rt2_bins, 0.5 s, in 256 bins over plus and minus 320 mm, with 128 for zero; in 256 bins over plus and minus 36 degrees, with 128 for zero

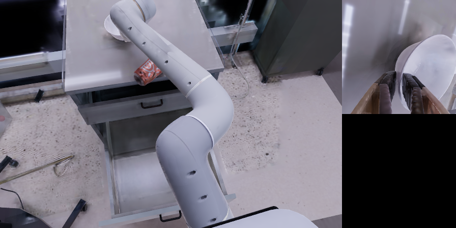R 879 -21 50, 60 13 -79, 77 17 61, 7. Camera 157 -10 672, 47 -13 -87, -26 -97 0

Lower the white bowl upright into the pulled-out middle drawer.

0 123 127 138 128 131 128 255
